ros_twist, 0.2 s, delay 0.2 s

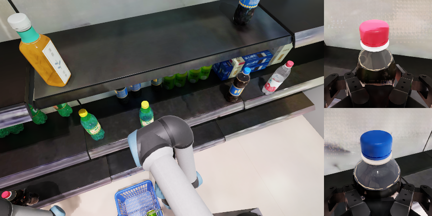R 481 -128 269, 83 -28 -49, -32 -95 -1, 59. L 496 651 243, 85 15 -50, 17 -99 0, 59. Camera 145 2 1279, 49 -18 -85, -34 -94 1

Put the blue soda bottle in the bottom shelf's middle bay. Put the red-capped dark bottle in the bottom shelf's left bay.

right_twist: {linear: {x: 0.132, y: -0.004, z: -0.148}, angular: {x: -0.01, y: -0.03, z: 0.20}}
right_gripper: {position: 0.020}
left_twist: {linear: {x: 0.099, y: 0.047, z: -0.103}, angular: {x: -0.02, y: 0.01, z: 0.05}}
left_gripper: {position: 0.019}
